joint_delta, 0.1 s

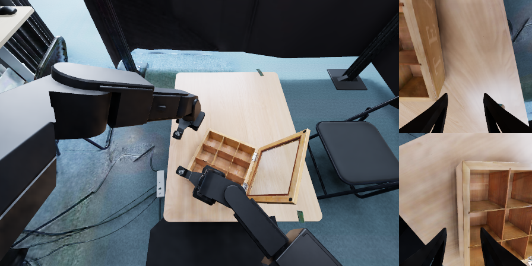R joints 3 2 38 -91 15 26 69, 374 13 114, 28 9 -96, 88 -41 22, 44. L joints 60 -8 -111 49 -82 -19 45, 606 70 116, 6 -4 -100, 42 91 -1, 45. Torso joints 40. Base. Camera 219 27 735, 50 1 -87, 1 -100 -1

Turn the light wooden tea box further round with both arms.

R500500501495500499500502 L506497500500500500501501 B500500500
